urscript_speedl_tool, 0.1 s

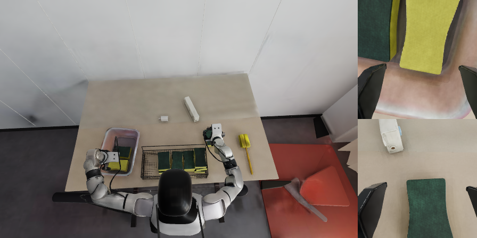R 172 1008 506, -13 58 80, 99 4 12, 79. L -393 1017 327, 12 98 14, 4 13 -99, 70. Camera 1110, -2 86 50, 100 2 0

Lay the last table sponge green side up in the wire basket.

speedl(in_tool([-0.047, 0.004, 0.025, 0.04, -0.13, -0.04]), a=5) # right
rq_move(0) # right
speedl(in_tool([0.000, 0.000, 0.000, 0.00, 0.00, 0.00]), a=5) # left
rq_move(35) # left
